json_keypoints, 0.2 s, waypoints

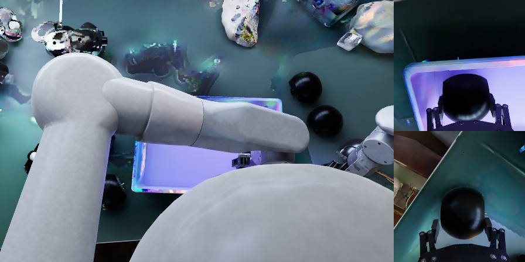R 193 -297 53, -22 4 -98, 74 66 -13, 71. L 253 -105 45, 0 0 -100, 10 100 0, 68. Camera 110 44 899, 27 -1 -96, -5 -100 0
{"right": {"points": [219.1, -302.7, 169.6, 159.6, -327.2, 58.7, 226.7, -267.5, 46.5]}, "left": {"points": [253.0, -105.2, 164.9, 257.6, -61.0, 45.0, 249.0, -148.5, 44.7]}}

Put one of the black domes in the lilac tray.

{"right": {"points": [217.1, -303.8, 165.8, 157.4, -328.2, 54.9, 224.4, -268.5, 42.7]}, "left": {"points": [253.0, -106.0, 162.9, 257.5, -60.5, 43.1, 248.8, -150.6, 42.8]}}
